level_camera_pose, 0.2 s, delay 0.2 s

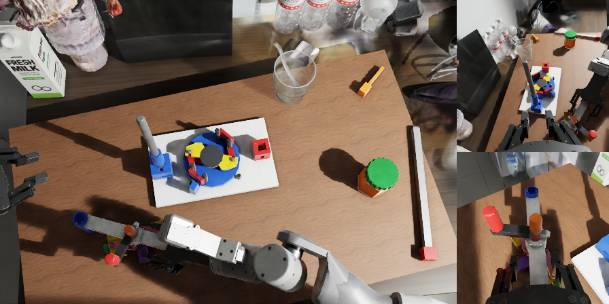R -133 889 130, -84 49 24, 27 1 96, 47. L -266 651 196, 76 47 44, 45 11 -89, 24. Camera 1042, 0 95 32, 100 0 0
R467722282416549524527501596047 L434663299576547544545511411024

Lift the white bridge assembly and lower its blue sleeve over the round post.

R464722283416548524527500596048 L431663299577538551555500416025
